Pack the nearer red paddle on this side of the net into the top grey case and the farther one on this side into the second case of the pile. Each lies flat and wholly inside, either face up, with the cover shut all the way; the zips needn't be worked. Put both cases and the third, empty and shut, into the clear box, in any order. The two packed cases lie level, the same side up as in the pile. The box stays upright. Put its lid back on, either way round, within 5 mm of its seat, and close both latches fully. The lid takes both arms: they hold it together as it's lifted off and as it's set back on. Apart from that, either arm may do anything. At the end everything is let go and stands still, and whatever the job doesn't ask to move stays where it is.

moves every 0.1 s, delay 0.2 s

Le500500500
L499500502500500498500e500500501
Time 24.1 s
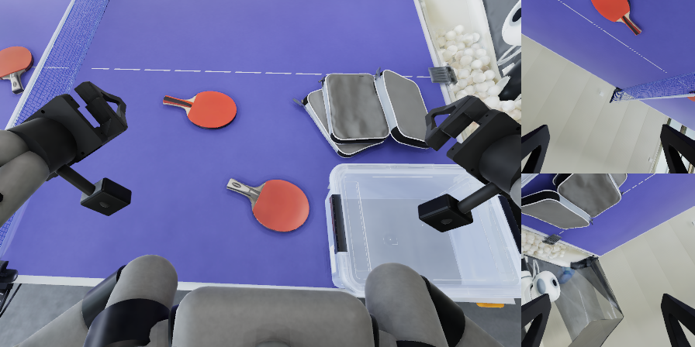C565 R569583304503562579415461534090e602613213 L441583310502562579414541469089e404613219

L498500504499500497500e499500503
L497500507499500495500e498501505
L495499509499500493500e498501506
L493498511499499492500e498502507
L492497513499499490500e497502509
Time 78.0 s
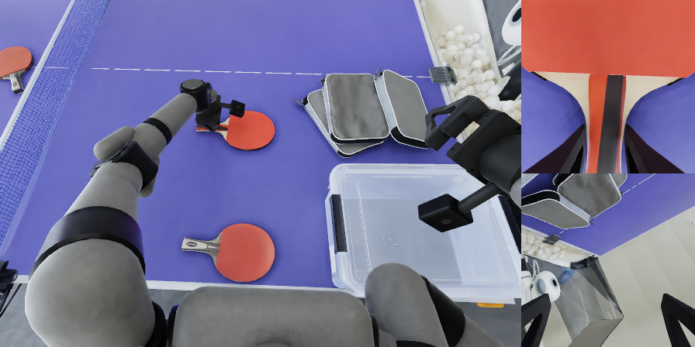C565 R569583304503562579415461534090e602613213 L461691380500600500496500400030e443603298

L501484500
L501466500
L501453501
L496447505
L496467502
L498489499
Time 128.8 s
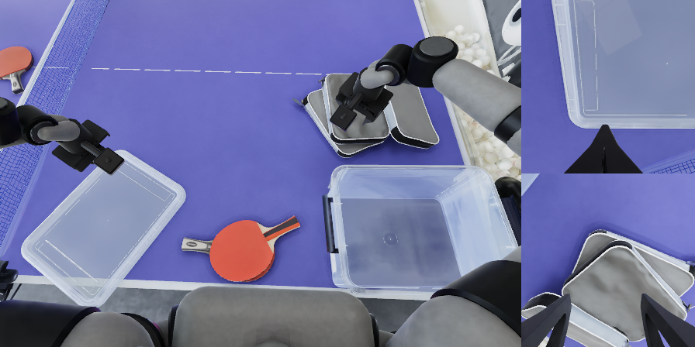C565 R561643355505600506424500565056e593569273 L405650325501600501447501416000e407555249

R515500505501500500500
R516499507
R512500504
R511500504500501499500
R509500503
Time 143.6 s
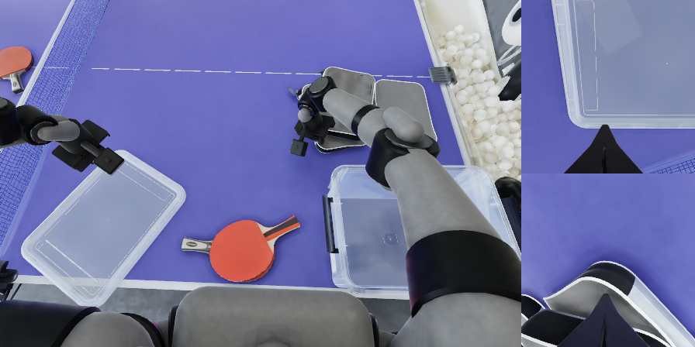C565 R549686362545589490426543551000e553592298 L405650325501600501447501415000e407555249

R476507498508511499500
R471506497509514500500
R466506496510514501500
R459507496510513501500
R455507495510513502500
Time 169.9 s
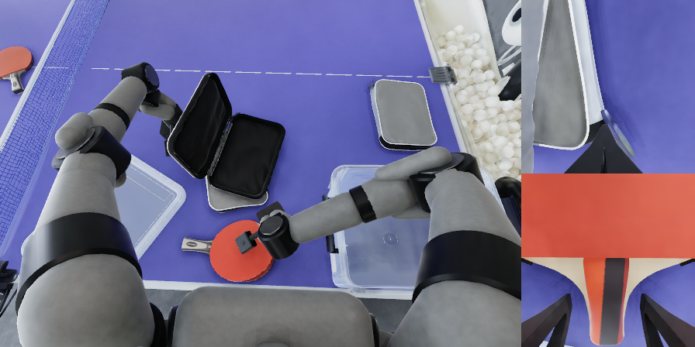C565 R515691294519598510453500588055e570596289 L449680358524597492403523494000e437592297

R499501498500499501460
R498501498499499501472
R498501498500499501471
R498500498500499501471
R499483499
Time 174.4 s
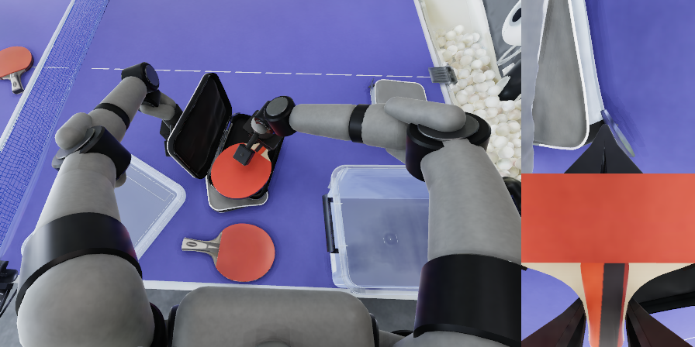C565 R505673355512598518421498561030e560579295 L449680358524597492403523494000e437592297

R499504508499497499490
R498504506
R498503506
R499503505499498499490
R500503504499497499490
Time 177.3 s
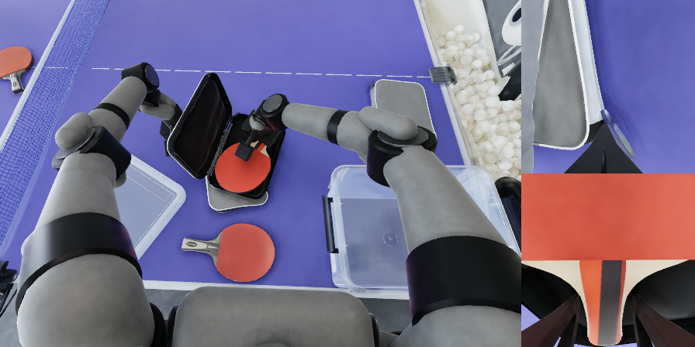C565 R504684363512598517417500556042e552589297 L449680358524597492403523494000e437592297

R501482497
R501464494499498500500
R501456486497496501500
R504459480496495501500
R505467468494493502500
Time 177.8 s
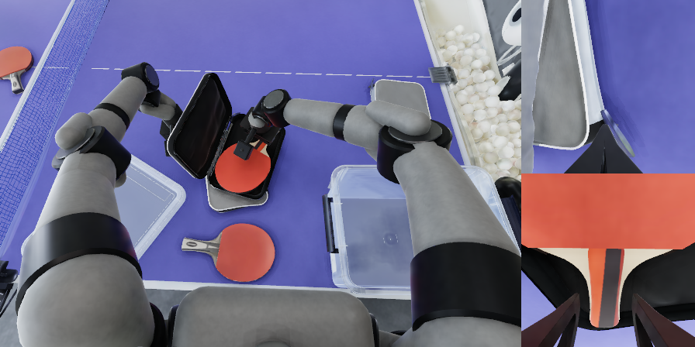C565 R503677361510598517415499553042e555584297 L449680358524597492403523494000e437592297

R507472461493491502500
R507474460492490502506
R507472461492491502507
R506472461493491502506
R505473460493490501500
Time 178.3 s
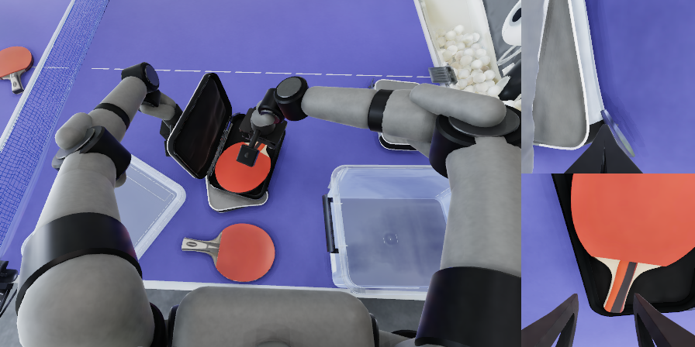C565 R502659343502600507407499538047e566570291 L449680358524597492403523494000e437592297

R505484476495495500500e514492491
R504494491e508500497
R502500498
R502501499
R502501499
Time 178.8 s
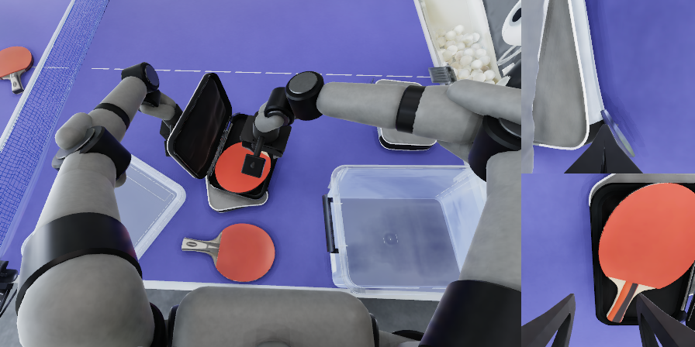C565 R503652333499600501404499530049e572564287 L449680358524597492403523494000e437592297

R502501498
hold
hold
hold
hold
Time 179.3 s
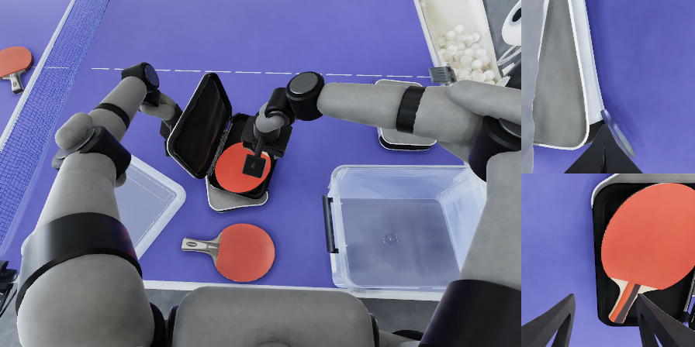C565 R503653333500600501405500530049e572565287 L449680358524597492403523494000e437592297

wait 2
R500509513503503499500
R499517525505507498500
R497522532506509498500
R496515521504505499500
R495515521504505500500
R496518527506507499500
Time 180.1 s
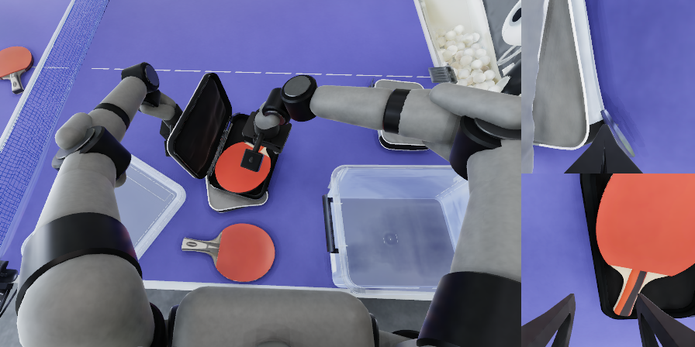C565 R505659341504600505408502538049e568569290 L449680358524597492403523494000e437592297

R497523532507509498500
R495516521504505499500
R493517520504504500500
R495519526506506500500
R495522527506507499500
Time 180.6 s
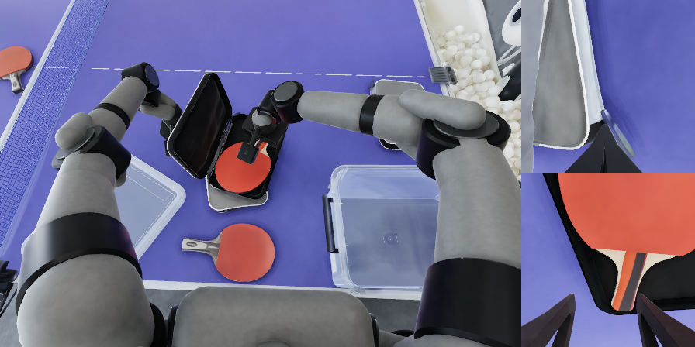C565 R505667352509599512413502549049e562576294 L449680358524597492403523494000e437592297

R494528516503504500500
R493532510502502501500
R495529504
R496522502
R496510502501499501460
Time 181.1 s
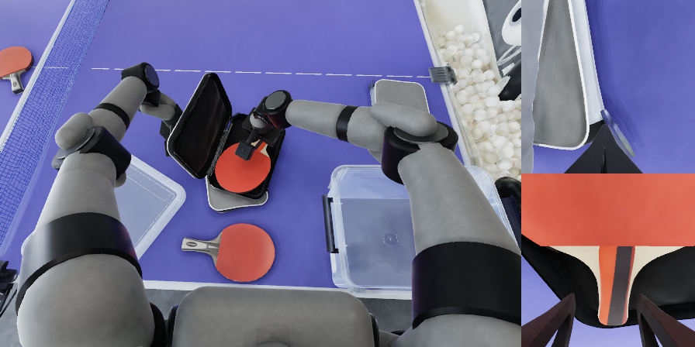C565 R505680361512598516417501556049e555585297 L449680358524597492403523494000e437592297

R497502502501499501460
R498499502501500501465
R498499502501500501471
R498500502501500501471
R498500502501500501471
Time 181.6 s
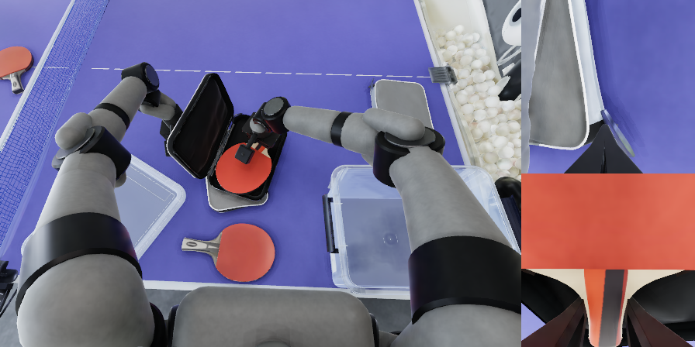C565 R504684361512598517417501556030e554589297 L449680358524597492403523494000e437592297

R499498505502499500490
R500496507503499498490
R500499507503499498490
R500503505
R502503504502501499514
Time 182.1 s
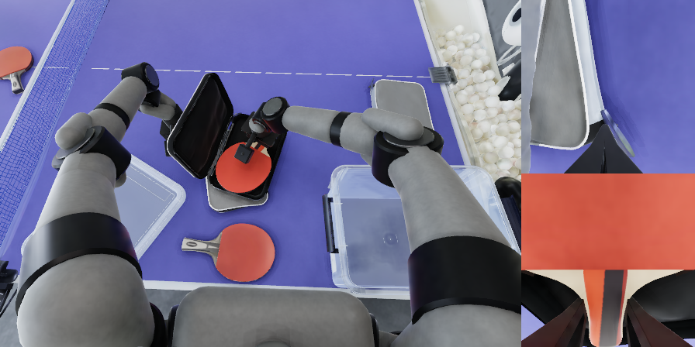C565 R503684362512598518417500555030e553589297 L449680358524597492403523494000e437592297

R502502502501501500513
R502501502501500500513
hold
hold
hold
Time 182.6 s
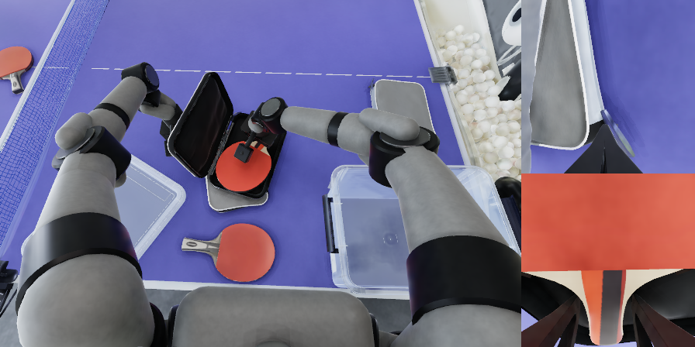C565 R503684363513597520417499556042e553589297 L449680358524597492403523494000e437592297

hold
R500482497499499500500
R501464493
R502456485497496501500
R503459479495494501500
R506467469493492502500
R506471463492491502500e529479489
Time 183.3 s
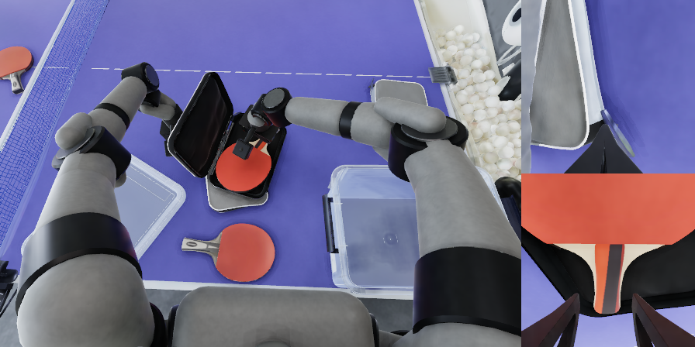C565 R502672359510598519414499552042e558581296 L449680358524597492403523494000e437592297

R505472460491490502506e527481487
R505472461491491503506
R505471462492490503506
R505471461492490503500
R504482477495494501500
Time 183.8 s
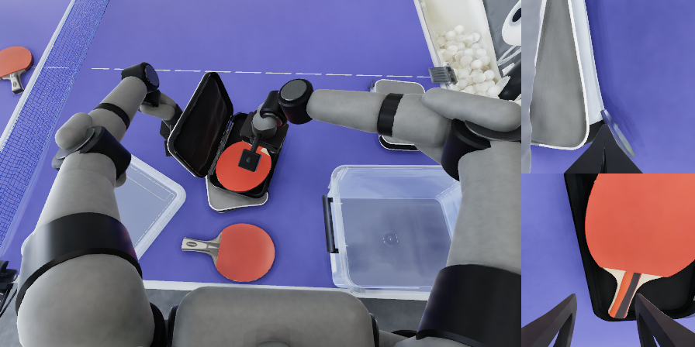C565 R503658338501600505406499534048e570570290 L449680358524597492403523494000e437592297

R503492493
R501498499
R501499499
hold
R501499499
hold
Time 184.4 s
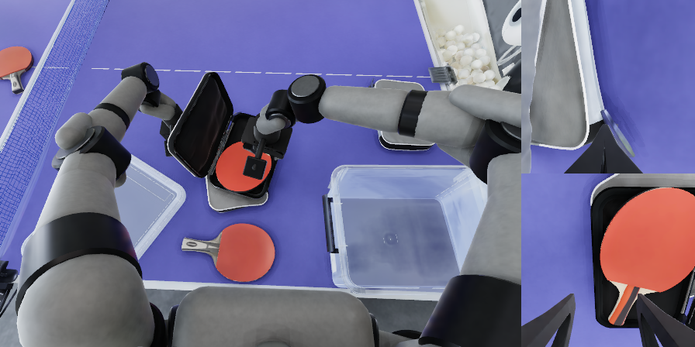C565 R504653332499600501404499529050e573566287 L449680358524597492403523494000e437592297

hold
hold
R500508512502504499500
R499516525505507498500
R498522532506508497500
R496516520504505499500
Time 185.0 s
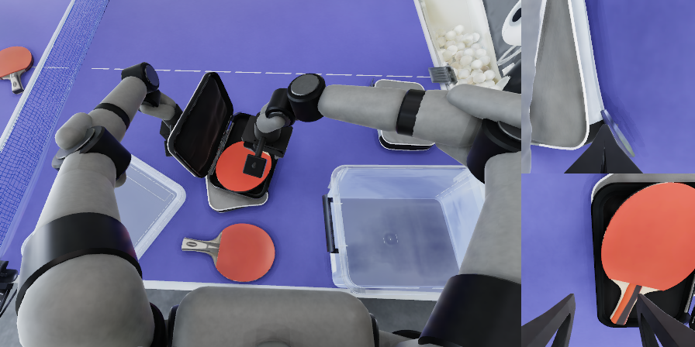C565 R504655335501600502405500532050e572567288 L449680358524597492403523494000e437592297

R495515520504505499500
R496517527506507499500
R496521533507508498500
R495515520505505499500
R493516520504504500500
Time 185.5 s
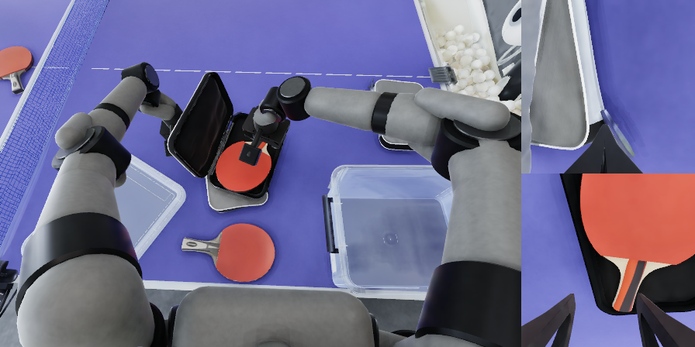C565 R505664350508599510411502545050e565575293 L449680358524597492403523494000e437592297

R495520526506506500500
R496524529506507499500
R496530518504504499500
R493533511503502500500
R494530504
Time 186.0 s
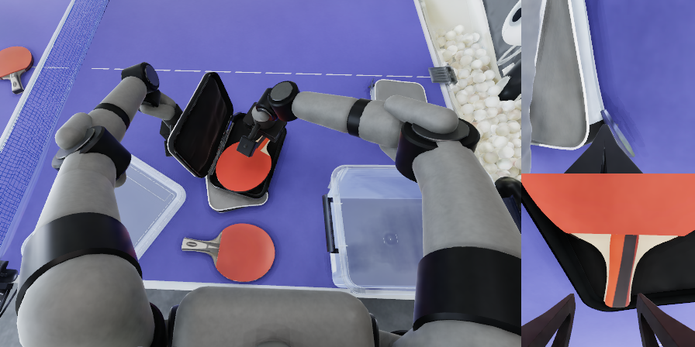C565 R505674361512598516416501554050e558583296 L449680358524597492403523494000e437592297

R496524501
R497513501501500501460
R497504501501500501460
R498500501501499501465
R498500501501499500471
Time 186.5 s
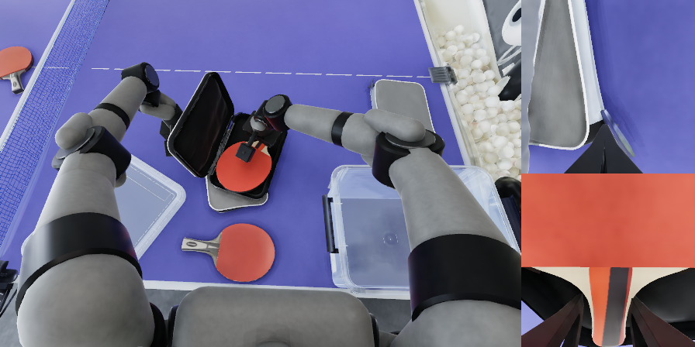C565 R504684362512598516417501555033e554590297 L449680358524597492403523494000e437592297

R498500502502500500471
R498500502502500500471
R498488502
R499477501
R501482504
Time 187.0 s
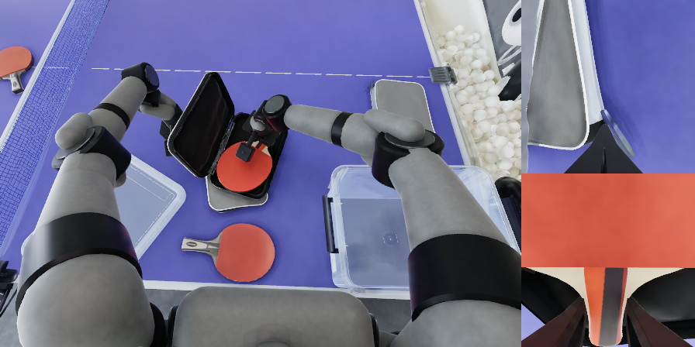C565 R504684362512598517416500555030e554590297 L449680358524597492403523494000e437592297

R505493509500502500490
R505508505
R502516500
R497515497
R495510498
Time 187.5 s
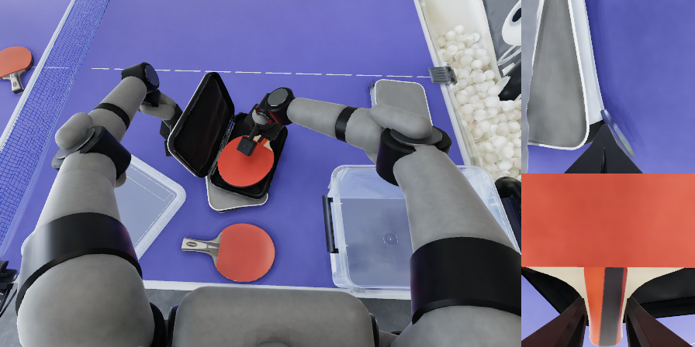C565 R506682365512598518418500557030e555588297 L449680358524597492403523494000e437592297

R497504499500499500514
R499501500500500500513
R499500500500500500513
hold
hold
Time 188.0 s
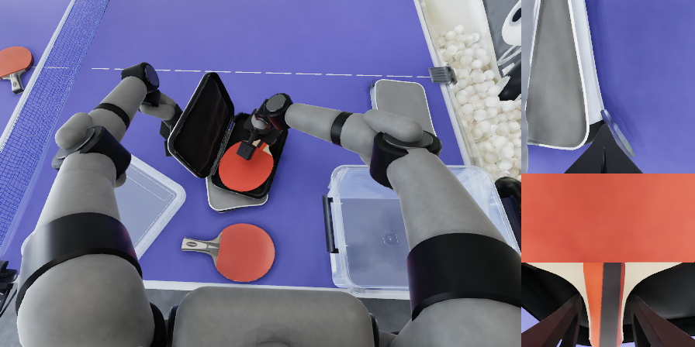C565 R505684364512598517417500556040e554590297 L449680358524597492403523494000e437592297

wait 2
R500482497500499500500
R500464493499498501500
R502457485497496501500
R506461478496495501500
R507469468494492501500e529478490
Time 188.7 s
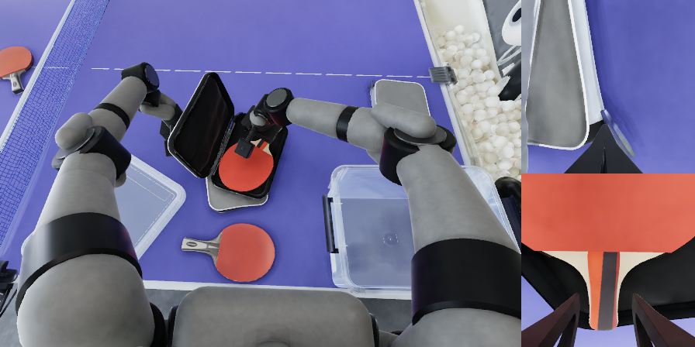C565 R503674361509598517415498553042e558584296 L449680358524597492403523494000e437592297

R507473461493490501500e529481489
R507475460492490502506
R506473461493490502506
R507473460493491501506
R506473459492490501500
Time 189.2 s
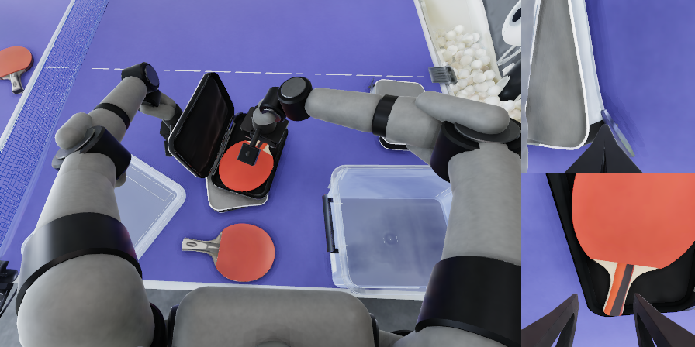C565 R503659344502600507408499538047e569574291 L449680358524597492403523494000e437592297

R505484476495494501500
R505495492
R503500498
R502500498
R501501498
